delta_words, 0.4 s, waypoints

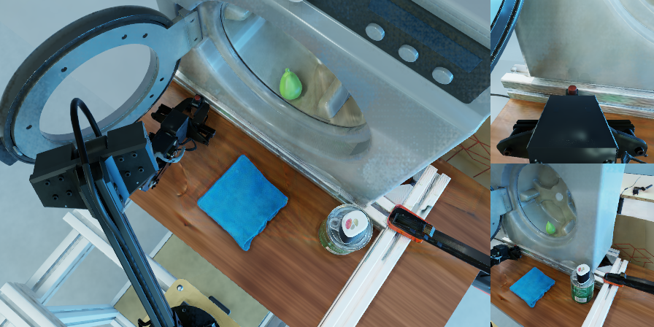R -84 743 300, 42 39 82, 89 1 -46, 15. Camera 770, 0 96 27, 100 0 0

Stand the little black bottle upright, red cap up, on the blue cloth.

R right 10 up 20 near 50 tipaway 0 close 15
